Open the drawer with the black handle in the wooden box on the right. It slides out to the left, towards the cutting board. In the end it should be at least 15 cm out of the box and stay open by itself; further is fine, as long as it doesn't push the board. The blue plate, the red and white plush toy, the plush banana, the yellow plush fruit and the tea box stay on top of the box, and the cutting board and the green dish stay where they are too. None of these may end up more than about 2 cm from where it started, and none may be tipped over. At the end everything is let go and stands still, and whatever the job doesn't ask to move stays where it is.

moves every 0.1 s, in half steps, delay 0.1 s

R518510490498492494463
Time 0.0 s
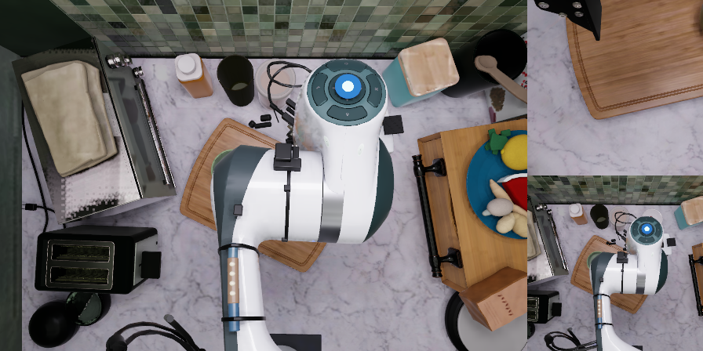C587 R522661264507600493575491435087e510574151

R537520482497484490463
R561532470496476483465
R577540464496470477483
R574534464498472479500
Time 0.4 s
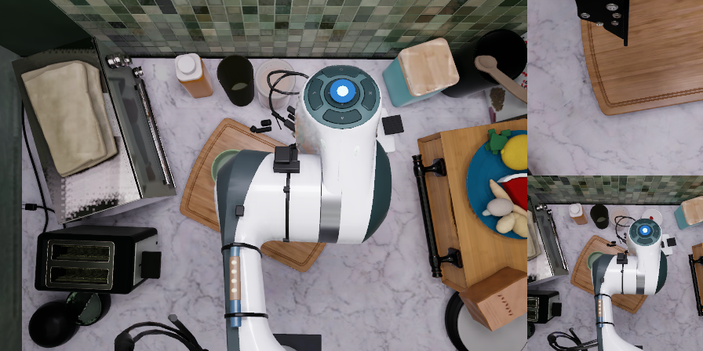C587 R528666261514599491580484443050e510574151

R574532458498470479500
R578528453498468479500
R571520453499470480500
R571520451500470479500
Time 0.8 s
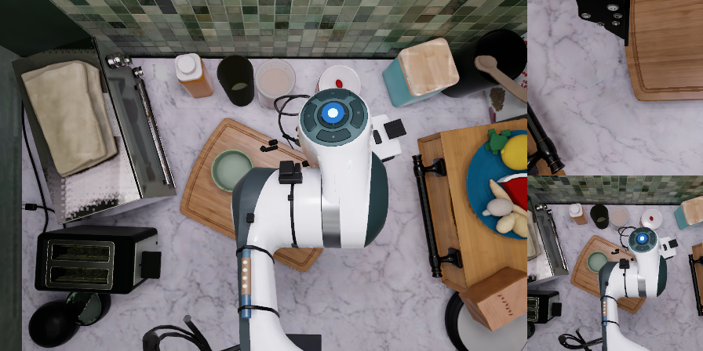C587 R539673257525596490586473456051e511573150

R574520448499468477500
R565518450499470480500
R568520448499468480500
R572522449498466479500
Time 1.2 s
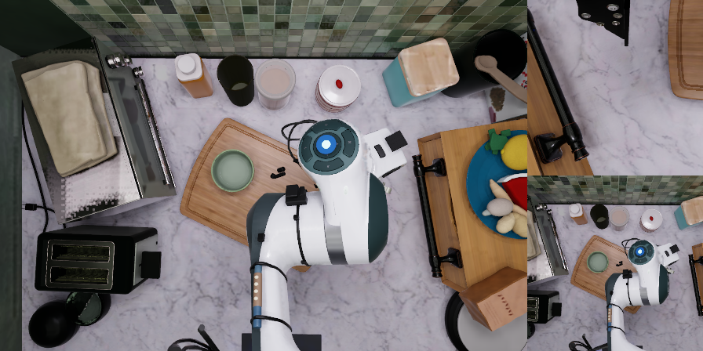C587 R549678252536593492588463470051e511573147

R568518453499470480500
R568520450499470480500
R571522451499468480500
R563518454500470482500
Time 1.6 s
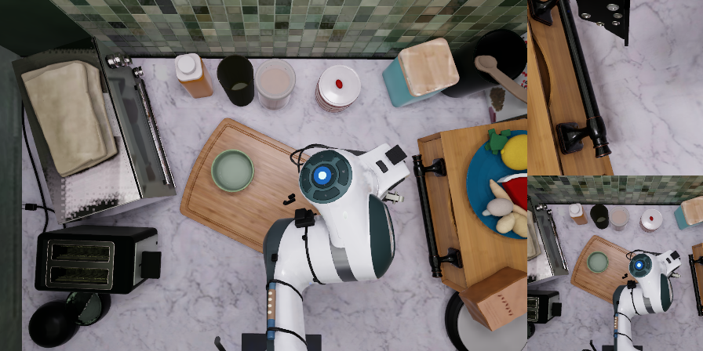C587 R561685246548588497586452486051e513572144

R567520452499468480500
R563518454499468480500
R559516455499470483500
R538506465501480489500
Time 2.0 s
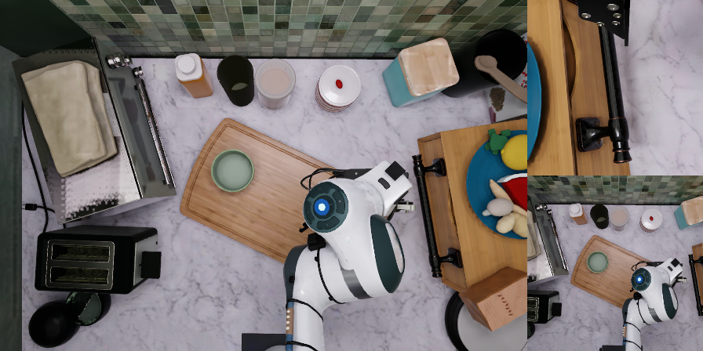C587 R570690241556583501583444499051e514572143

R532500470502482490500
R529494475502484490500
R528494477502484490500
R525496477504488492500
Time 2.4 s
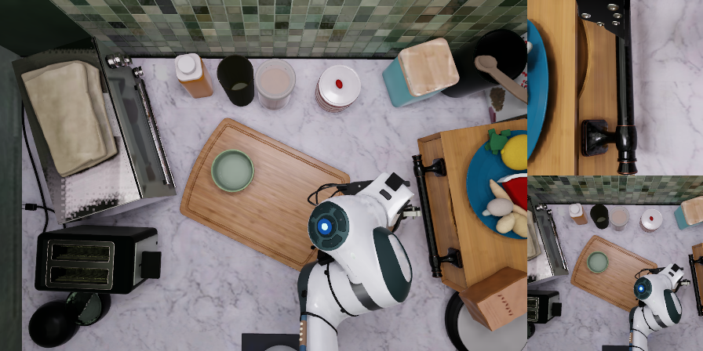C587 R575693238560580505580440508051e515572142

R522494479505490493500
R516492481506494495500
R514490483506494495500
R516490484505494493500
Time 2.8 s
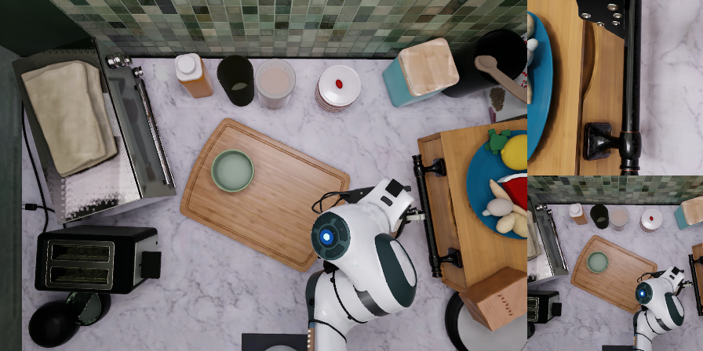C587 R577694237561579506578438511051e515572142

R516492484505492493500
R516492484506494495500
R511492485506496498500
R507488489506498498500
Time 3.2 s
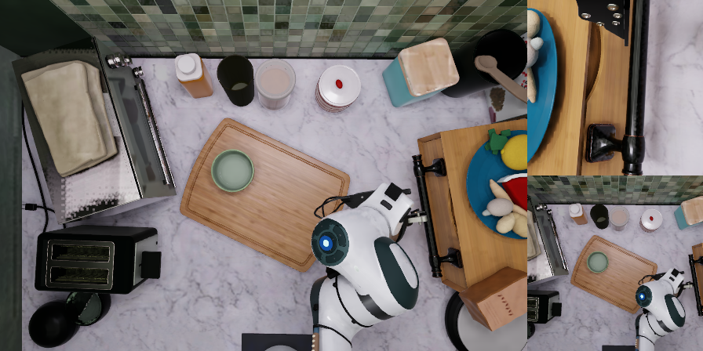C587 R579695235563577508576437514051e516572142

R504486492506498498500
R502486493506498498500
R502486493507498499500
R502486493507500499500
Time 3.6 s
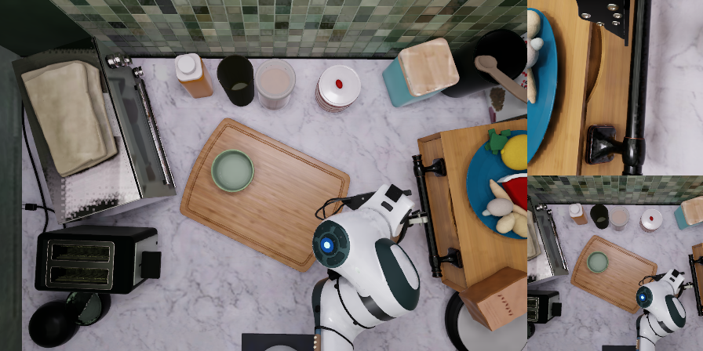C587 R579695235563577508576437514051e516572142

R502486493507500499500
R504486492506500498500
R504486492506500498500
R504486492506500498500
R504486492506500498500
R504486492506500498500
R504486492506500498500
R501486492
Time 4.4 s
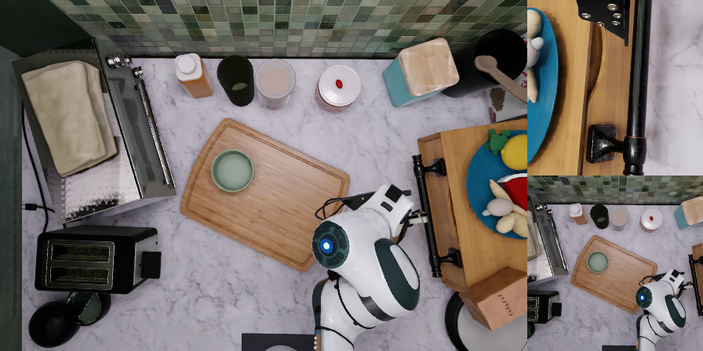C587 R580695235564577509575436514051e516572141

R499488493
R499490496
R500494497
hold
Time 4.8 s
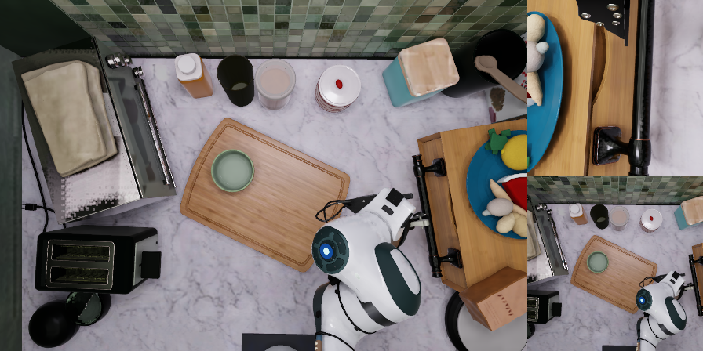C587 R580693234564576510575435513051e515571140

hold
hold
R520518496
R542540494
R540542492
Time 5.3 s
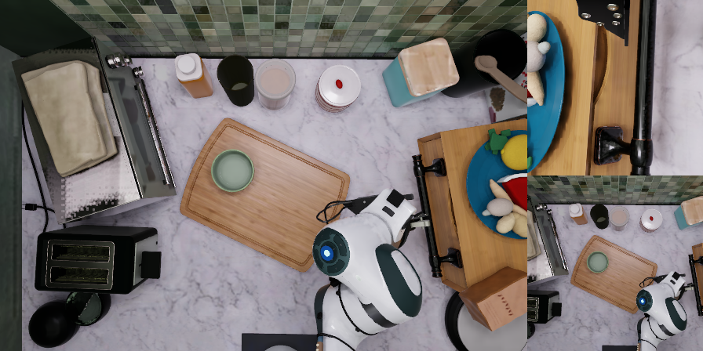C587 R582694234564576511575435512051e516571140

R550560497
R555574506
R554578512
R561582519
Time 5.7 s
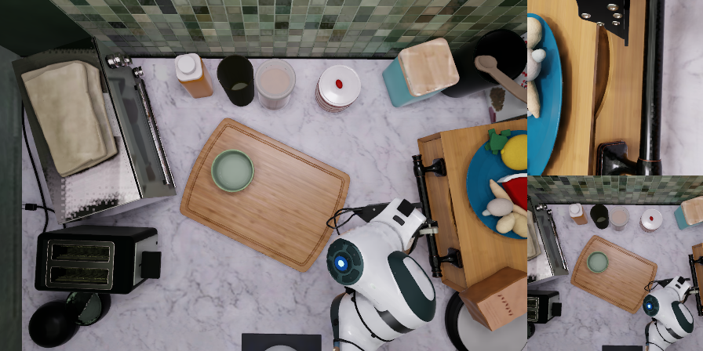C587 R588700230564576512575435512051e519572143

R563578525
R560572528
R547560528
R542552528
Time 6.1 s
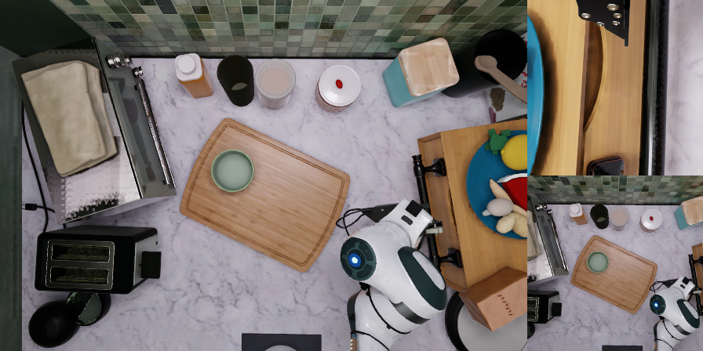C587 R594708230563577511576436512051e523575151

R536546527
R535540526
R533538524
R531536524
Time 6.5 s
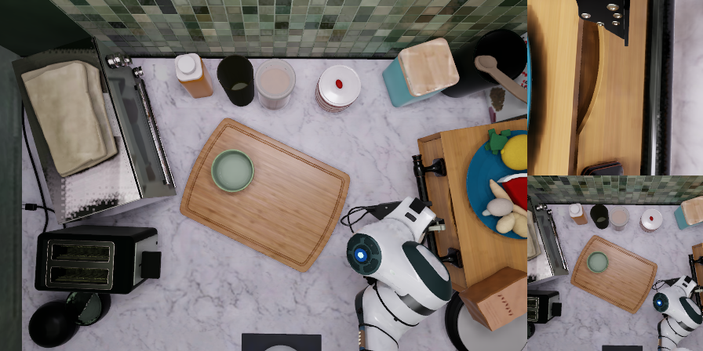C587 R597712231563577511576436512051e525577155

R528536524
R528536524
R528536524
R527534522
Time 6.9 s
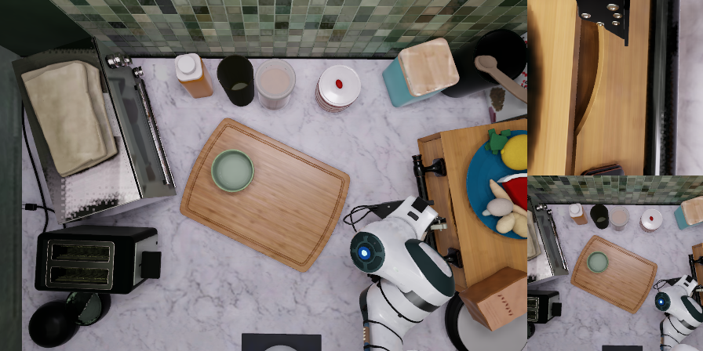C587 R599714231563577511576436512051e526579158

R522530520
R520526520
R517522520
R514520520
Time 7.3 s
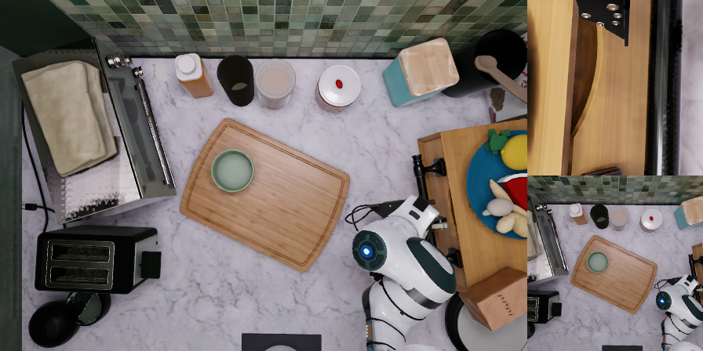C587 R600715232563577511576436512051e527579159

R514520520
R514520520
R514520520
R514520520
R513520515
R510518512
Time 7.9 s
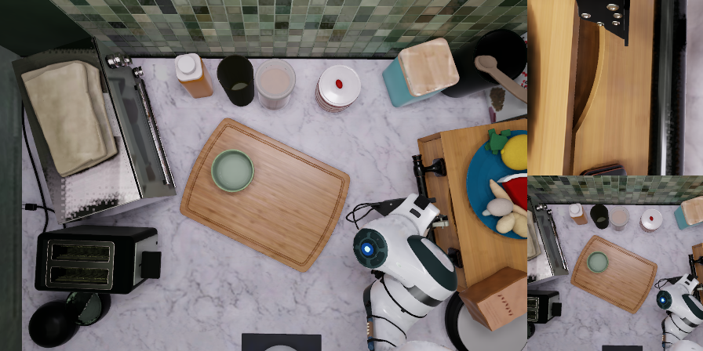C587 R602717233564577510576436512051e528581161

R505510506
R503504503
hold
hold
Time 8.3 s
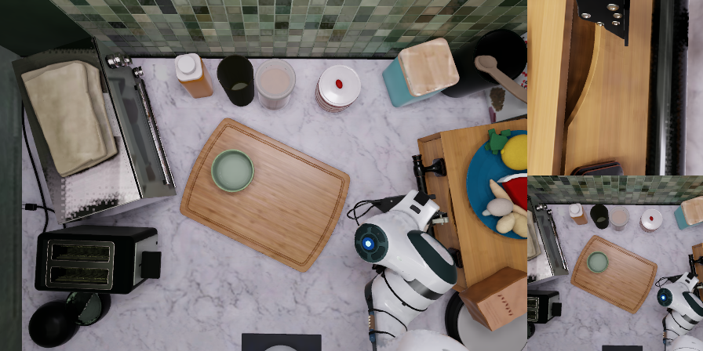C587 R602718234564577510576436513051e528582163

hold
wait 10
R497496500500502500460
R497496500500502500460
R497496500500502500460
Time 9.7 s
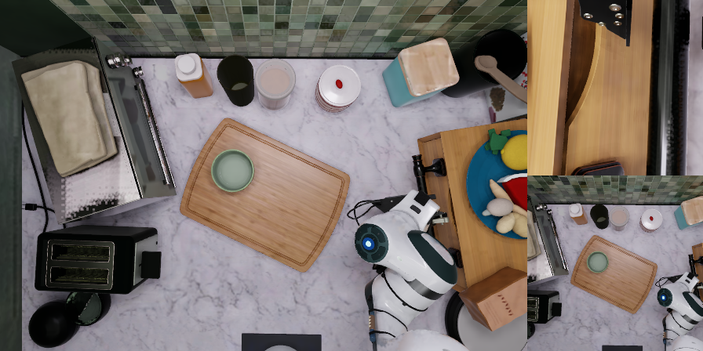C587 R602718234564577510575436513032e528582163

R497496500500502500468
R497498500500500500478
R497498500500500500478
R497498500500500500478
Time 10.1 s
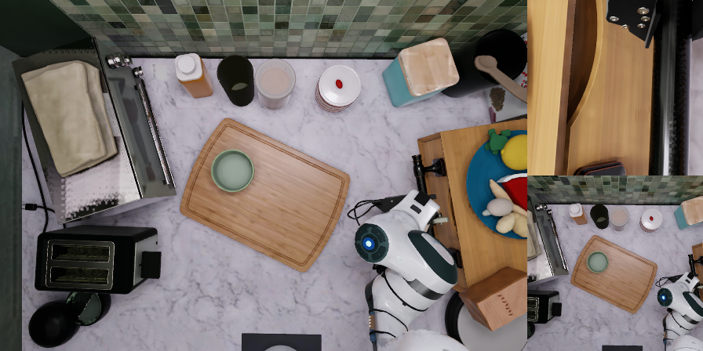C587 R603718234564576510575436512022e528581162

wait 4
R485498497
R473498496
R448498491
R422498488
R396498483
R380498481
R395498484
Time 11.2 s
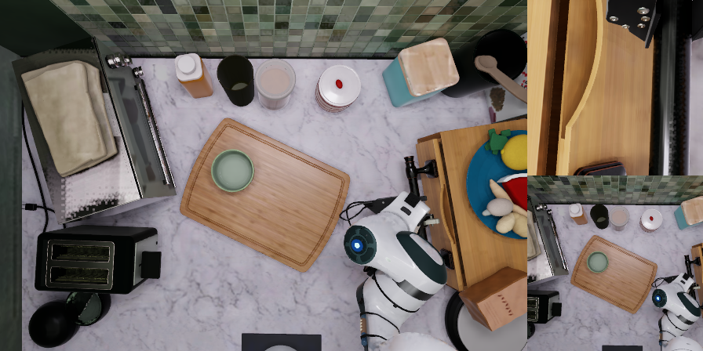C587 R594718232564576510575435512022e525580161

R395498484
R393498485
R407498487
R400498487
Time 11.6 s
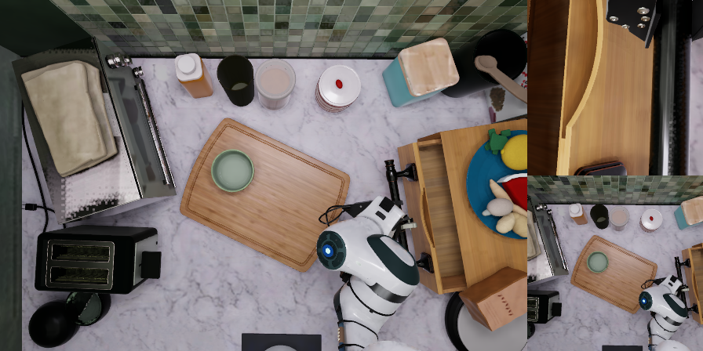C587 R582718230564576511575435512022e521578157

R392498487
R407498489
R404498489
R409496491
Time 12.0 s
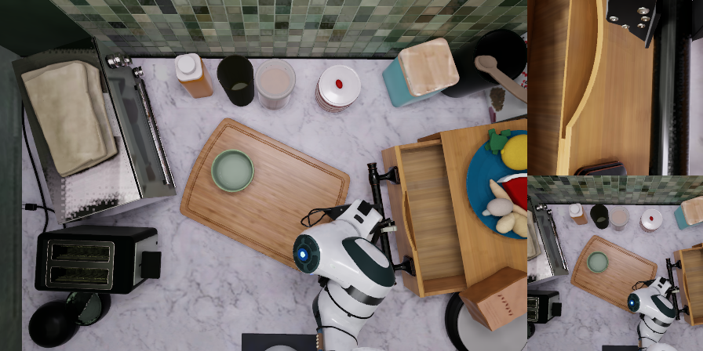C587 R571718228564576510575435512022e517576155

R414496491
R420496495
R428496495
R438496498
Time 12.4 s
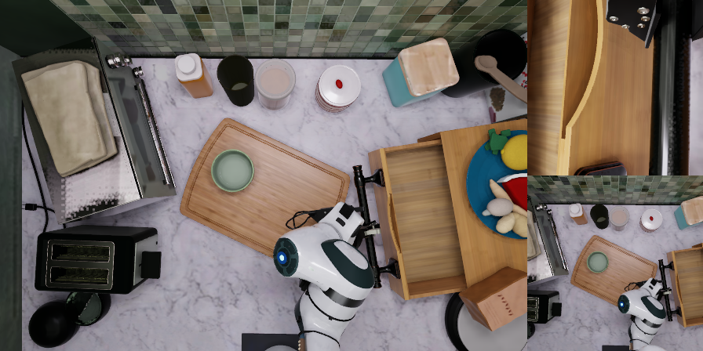C587 R563718227564576510575435512022e515575153

R445496500
R450496500
R453496500
R453496500
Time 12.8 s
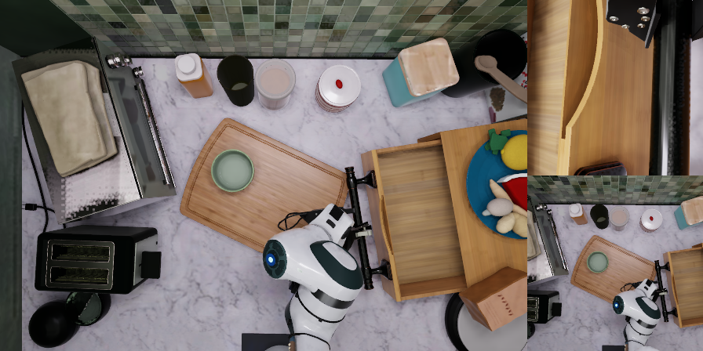C587 R559718226564576510575435512022e514574152

R453496500
R454496502
R460496502
R466496503
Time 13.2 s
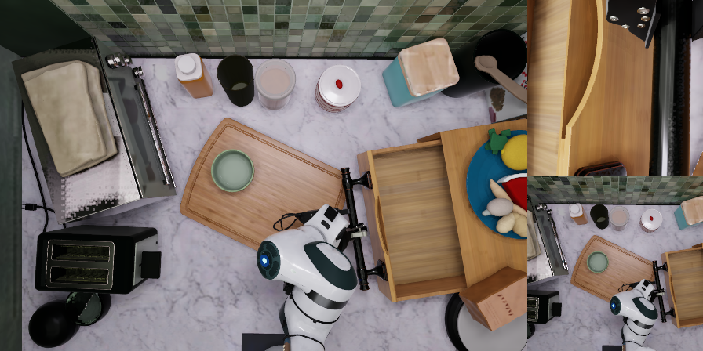C587 R557718225564576510575435512022e513574152

R470496505
R473496505
R473496505
R473496505
R473496505
R473496505
R473496505500500503540
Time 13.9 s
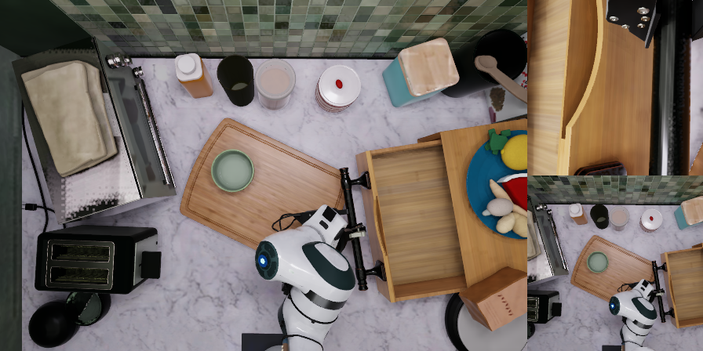C587 R556718225564576510575435512022e513574152

R470494505500500503540
R467490504500500503540
R469484500500500503540
R464462494498502501540
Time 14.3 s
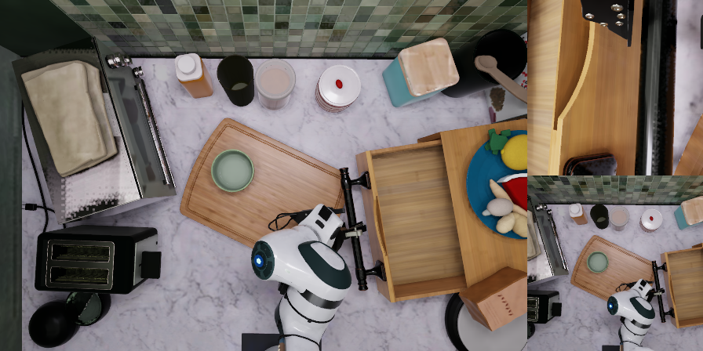C587 R553718227564576511575435513060e512574151

R456442488498502501527
R440420482497502500514
R433404473
R432402466
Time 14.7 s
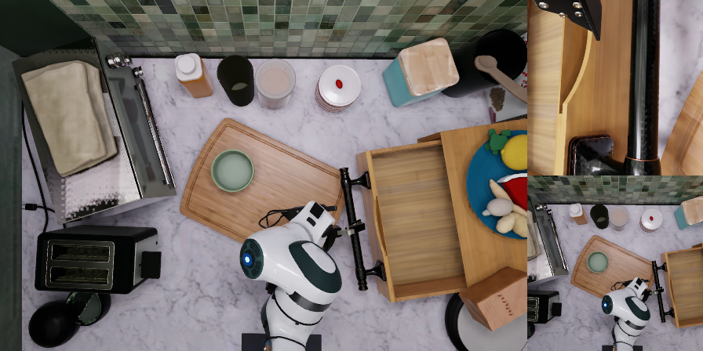C587 R545711228563577511576436511087e510572144

R436406462
R452424462
R465442464
R481466469
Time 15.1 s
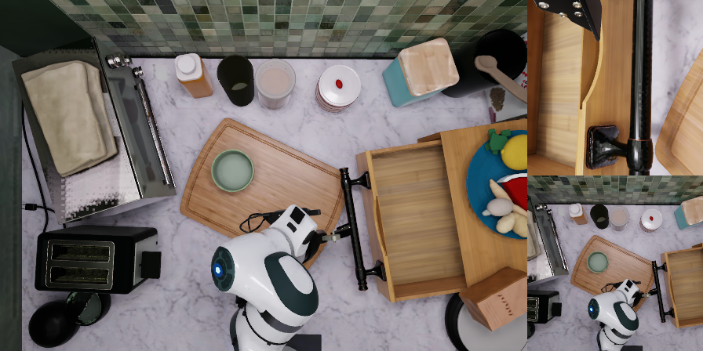C587 R537699227563577512576436510087e508570133

R492484472494500500500
R496494474494500500500
R498496476492500499500
R498496479494500500500
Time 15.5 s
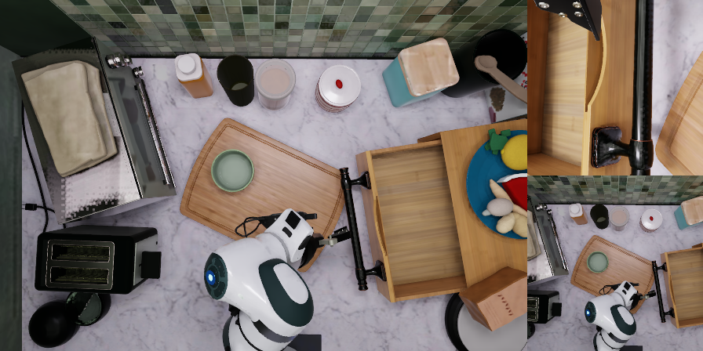C587 R536697226563576512576436511087e508570129

R497494481494500500500
R497494481494502500500
R497494481494502500500
R497494481494502500500
R497494481494502500500
R497494481494502500500
R497494484
R499494490
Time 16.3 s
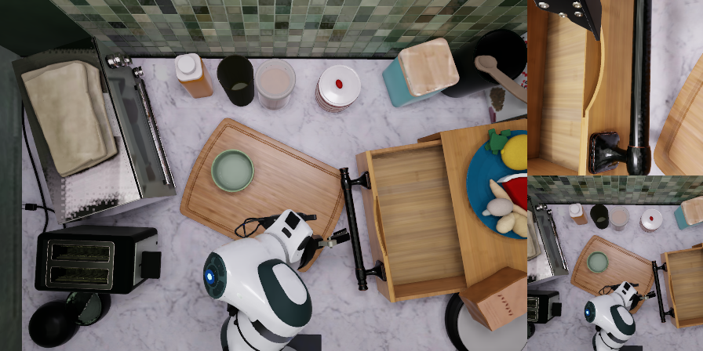C587 R535697224564577510576436511087e507570129

R502494493
R503496495
R503498497
hold
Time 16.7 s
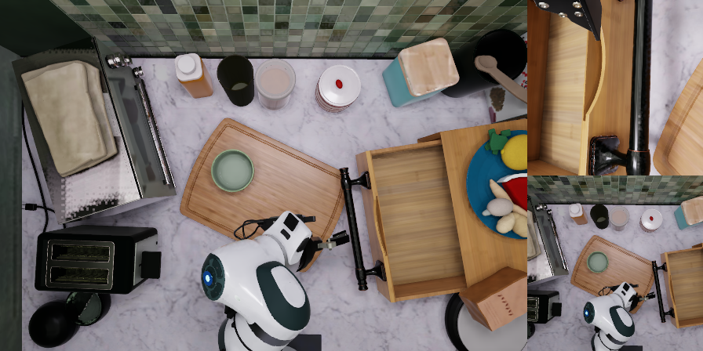C587 R535696223564576510576436512087e507570128

hold
hold
hold
hold
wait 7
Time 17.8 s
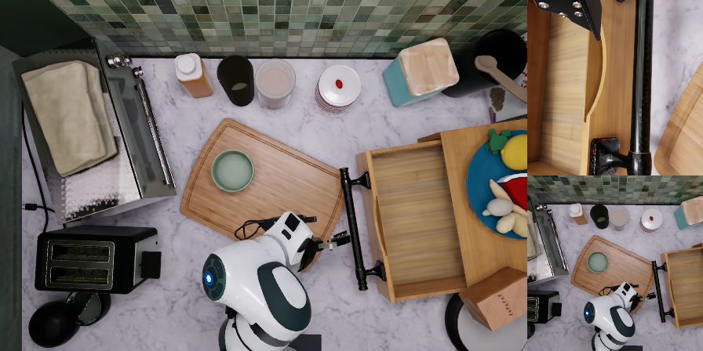C587 R536696223564577510576436512087e507570128

hold
hold
hold
hold
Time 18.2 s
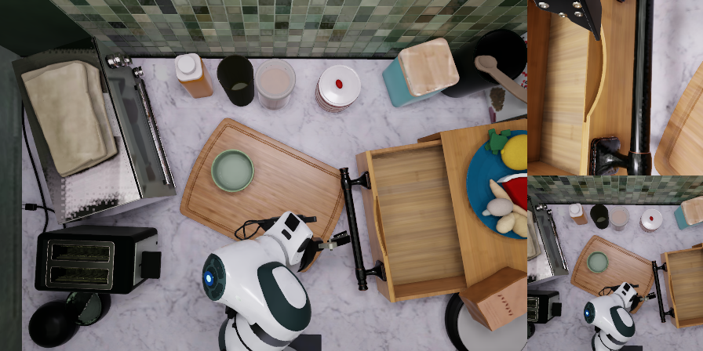C587 R535696223564576510576436512087e507570128

hold
hold
hold
hold
